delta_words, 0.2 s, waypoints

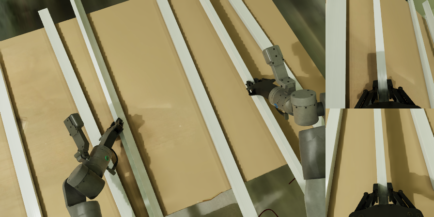R 285 931 495, -25 71 66, 93 1 36, 18. L -144 967 371, 18 53 83, 69 -67 28, 18. Camera 1008, 0 92 40, 100 0 0

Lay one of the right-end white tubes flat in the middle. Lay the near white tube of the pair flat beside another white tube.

R right 0 close 18 L right 1 down 3 near 1 cw 1 open 15
